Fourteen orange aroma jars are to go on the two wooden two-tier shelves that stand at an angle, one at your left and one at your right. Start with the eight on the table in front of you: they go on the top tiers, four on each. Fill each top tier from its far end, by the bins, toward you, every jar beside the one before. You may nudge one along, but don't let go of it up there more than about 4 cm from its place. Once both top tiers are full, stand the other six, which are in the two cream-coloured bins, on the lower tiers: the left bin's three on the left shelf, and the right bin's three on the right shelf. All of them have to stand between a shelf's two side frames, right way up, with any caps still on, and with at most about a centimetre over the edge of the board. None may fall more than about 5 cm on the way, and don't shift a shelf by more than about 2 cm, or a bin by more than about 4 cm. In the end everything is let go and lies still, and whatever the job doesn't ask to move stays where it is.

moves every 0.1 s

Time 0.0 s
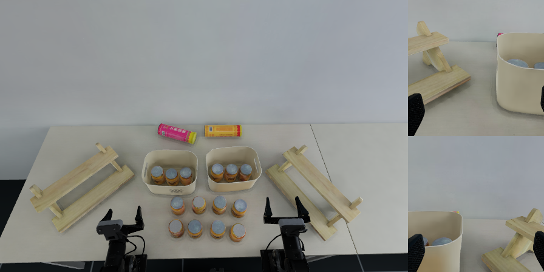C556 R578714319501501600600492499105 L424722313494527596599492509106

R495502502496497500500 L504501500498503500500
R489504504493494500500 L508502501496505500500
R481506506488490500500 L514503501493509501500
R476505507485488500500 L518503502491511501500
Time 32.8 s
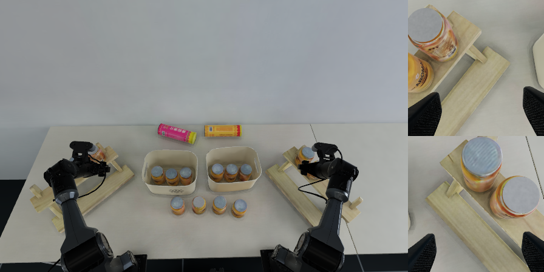C556 R612707342510590542599496484082 L396705351502587550600501494073

R466508485498490502500 L538508487499507500500
R466508485499491502500 L538509487499506500500
R466509486499491502500 L538510487498506501500
R467510486499491502500 L537510487498506501500
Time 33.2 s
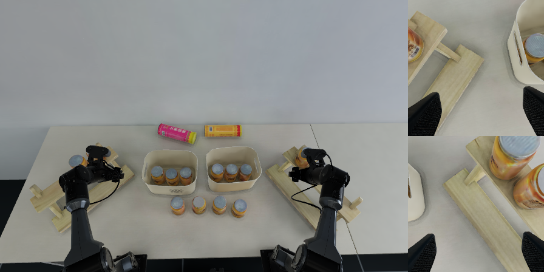C556 R602709338505591542600496495082 L411706347507587549599500485073

R468510487499491501500 L536511487498506501500
R468510488499491501500 L536512488498506501500
R469511488499491501500 L537512488499506501500
R470512488499492501500 L536512488499506501500
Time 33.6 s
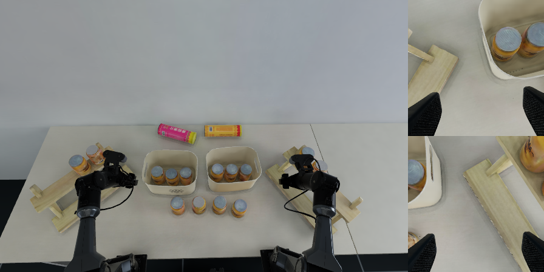C556 R591713334500591541600497506082 L425709343511587548597500477073

R471512488499492501500 L536512489499506501500
R471512489500492500500 L536513489498506501500
R472513489500492500500 L536513490498506502500
R473514489500493500500 L536514490499506502500
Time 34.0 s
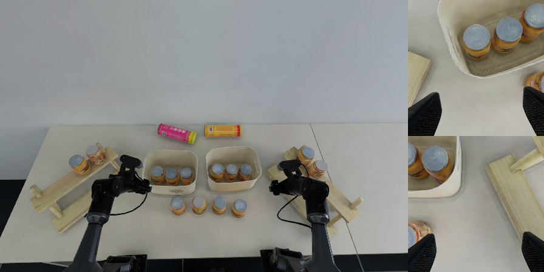C556 R581716330496591541599497517082 L439712339515588545595500468073

R473515489499493500500 L535514490499506502500
R473515489499493500500 L535514490499506501500
R474515489499493500500 L535514491499506501500
R474516489499494500500 L536515492500506502500
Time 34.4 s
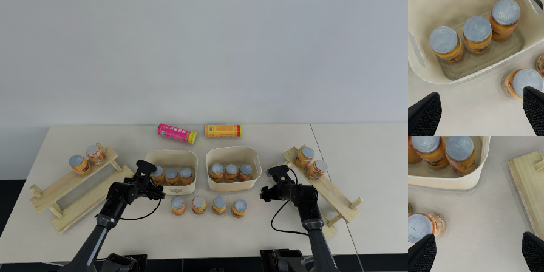C556 R572721327492592539597497526082 L453716335520588543592499460073

R474517490499494500500 L536516492500506502500
R475517490500494500500 L536519493499506502500
R476518491500494500500 L536521494498506502500
R476519491500494500500 L536522494498506502500
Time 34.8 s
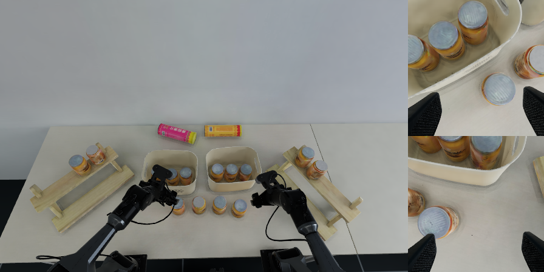C556 R563727324489592538594497534082 L467720332523588541588499453073

R476520492500494500500 L535523494499506503500
R477520492500494500500 L535523495499506503500
R478522493499494500500 L535525496499506503500
R478524493499494500500 L535525496499506502500
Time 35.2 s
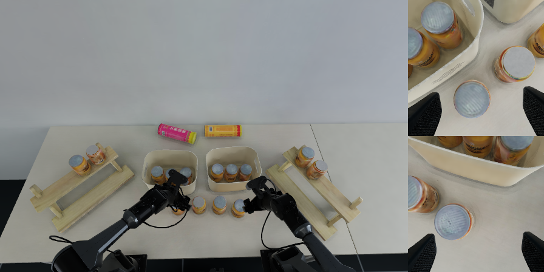C556 R555732321485591538591497542082 L479727330525589538585499447073

R481524495498495499500 L533525498500506502500
R485522496498497499500 L529523500500505502500
R490518497499498499500 L523519501501505501500
R493516498 L519516502501504501500
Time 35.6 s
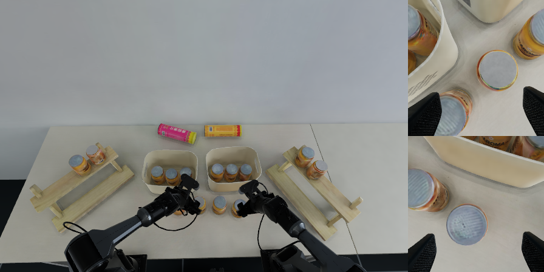C556 R550738320484591537589497546082 L489733328526590535581499442073

R495514498 L515514503501503501500
R496512498498499499500 L512513504
R497511498 L510511504
R499509498 L508507504501502501500
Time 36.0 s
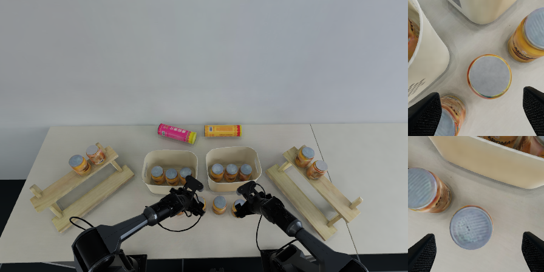C556 R549740320483592537588497547082 L492737328526590535580499441073

R499509498 L507507504
R499510498 L506508504
R499511498499499499500 L507509503
R499511498 L507509503501502501500
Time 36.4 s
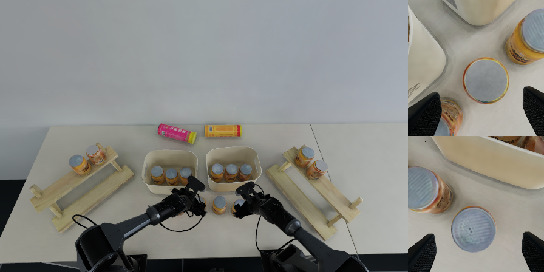C556 R548742320483591537588497548082 L494738329527590535580499440073

R500509498 L505508503
R500507498 L503505503
R501506498 L502504503
R502506497 L501504503
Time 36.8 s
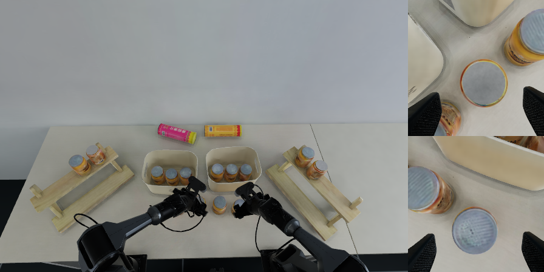C556 R547742320483591537588497548082 L495739329527590535580499440073

R502506497 L501504503
R502506497 L501504503
R501504498 L501502502
R501502499
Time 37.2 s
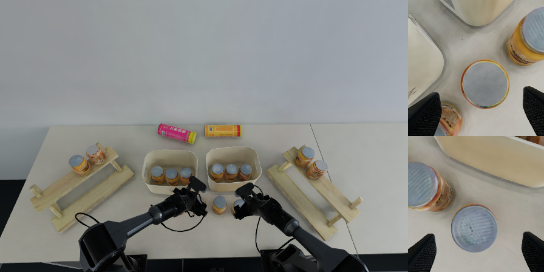C556 R548744320483592536588497548082 L495740329527590535579500439073

R500501500
hold
hold
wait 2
R497512501 L504512502
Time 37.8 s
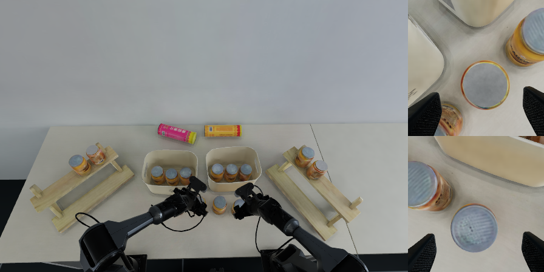C556 R548744320484592536588497548082 L495740330527590535579501439073

R493523503500499500500 L509523503500501500500
R494529504 L509529504
R495527506 L505530503
R496520506 L501525502
